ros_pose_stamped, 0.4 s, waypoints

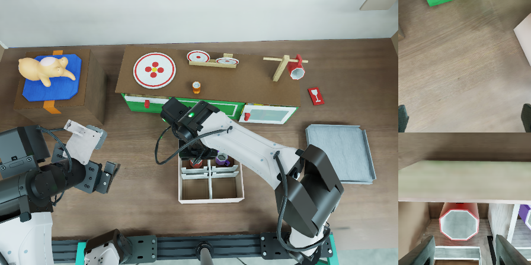R 258 23 97, -2 0 -100, 0 -100 0, 45. L 213 263 229, 45 -19 -87, -39 -92 0, 92. Camera 68 28 791, 35 -1 -94, -3 -100 0
right_pose: {position: {x: 0.2578, y: 0.0228, z: 0.0965}, orientation: {x: -1.000, y: 0.000, z: 0.012, w: 0.002}}
right_gripper: {position: 0.0449}
left_pose: {position: {x: 0.2131, y: 0.2627, z: 0.2294}, orientation: {x: 0.948, y: -0.193, z: 0.248, w: 0.052}}
left_gripper: {position: 0.0920}

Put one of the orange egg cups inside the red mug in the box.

right_pose: {position: {x: 0.2749, y: -0.0172, z: 0.1627}, orientation: {x: -0.999, y: 0.000, z: -0.021, w: 0.027}}
right_gripper: {position: 0.0322}
left_pose: {position: {x: 0.2132, y: 0.2626, z: 0.2293}, orientation: {x: 0.948, y: -0.192, z: 0.248, w: 0.052}}
left_gripper: {position: 0.0924}
